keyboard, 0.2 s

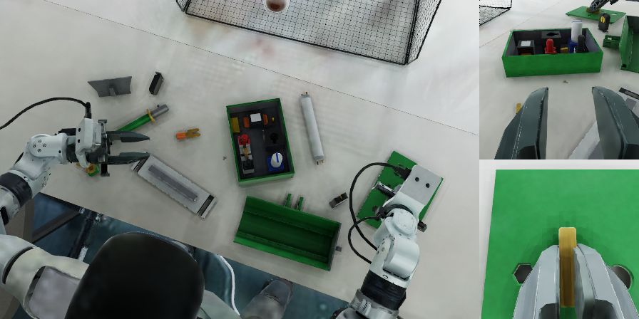R 313 866 186, 37 72 58, 85 -1 -53, 10. L -181 789 251, 99 11 7, 7 1 -100, 27. Camera 889, -1 96 28, 100 1 0

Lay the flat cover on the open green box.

R> a13 r25 w4 q4 x10 L> x1
